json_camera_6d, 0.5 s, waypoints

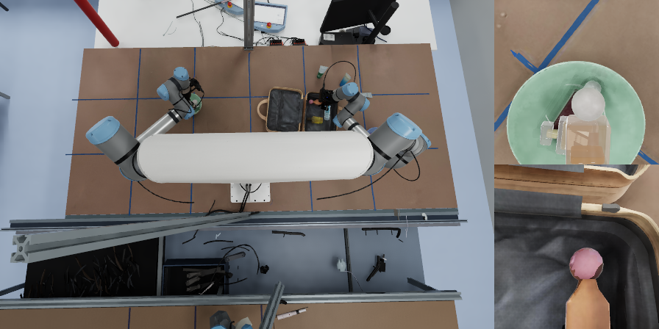R 508 -427 1694, -25 -3 97, 12 -99 0, 35. L -396 -394 1600, -15 30 94, 64 75 -14, 52. Camera 1620, 0 -18 -98
{"right": {"position": [0.508, -0.427, 1.694], "rotation": [-0.960, -0.114, -0.256, 0.117, -0.993, 0.004], "gripper": 0.035}, "left": {"position": [-0.396, -0.394, 1.600], "rotation": [0.752, -0.585, 0.302, 0.642, 0.753, -0.141], "gripper": 0.052}}

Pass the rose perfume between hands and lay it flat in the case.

{"right": {"position": [0.508, -0.427, 1.696], "rotation": [-0.960, -0.114, -0.255, 0.117, -0.993, 0.004], "gripper": 0.000}, "left": {"position": [-0.399, -0.383, 1.635], "rotation": [0.755, -0.582, 0.304, 0.639, 0.756, -0.141], "gripper": 0.052}}
